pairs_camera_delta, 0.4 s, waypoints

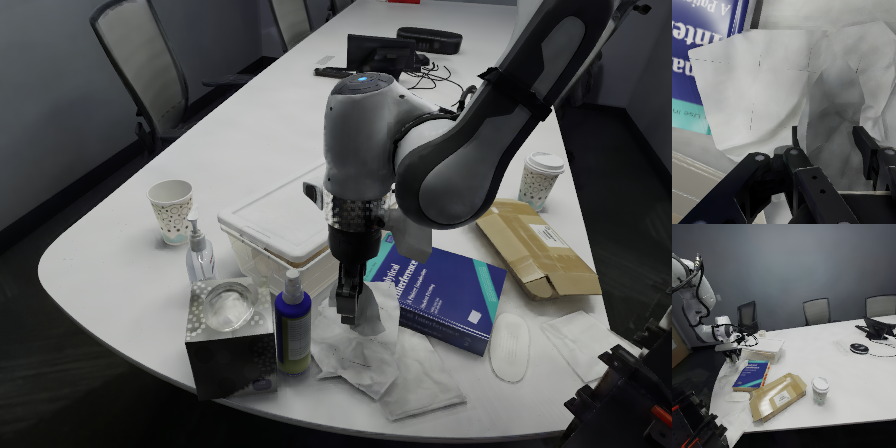R 24 128 683, -1 83 56, -18 55 -81, 40. Camera 589, 5 -81 -59

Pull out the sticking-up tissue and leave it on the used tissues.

position x=-11 y=+8 z=+13 rotation rx=+1.7 ry=-0.3 rz=+2.0 grip=-38
